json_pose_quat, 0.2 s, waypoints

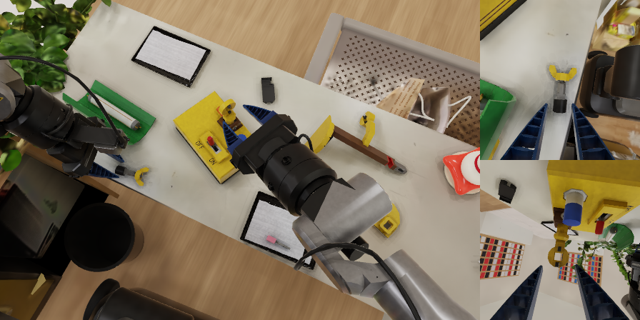R 475 -58 147, 52 70 -49, -85 50 -17, 44. L 327 161 25, -3 -50 -87, -97 -19 15, 33. Camera 228 -157 758, 27 10 -96, 35 -94 0
{"right": {"position": [0.475, -0.058, 0.147], "rotation": [0.471, -0.465, 0.728, 0.181], "gripper": 0.044}, "left": {"position": [0.327, 0.161, 0.025], "rotation": [0.212, 0.757, -0.601, 0.146], "gripper": 0.033}}

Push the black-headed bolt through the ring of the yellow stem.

{"right": {"rotation": [0.469, -0.464, 0.729, 0.182], "gripper": 0.045}, "left": {"position": [0.326, 0.157, 0.015], "rotation": [0.213, 0.757, -0.600, 0.144], "gripper": 0.000}}
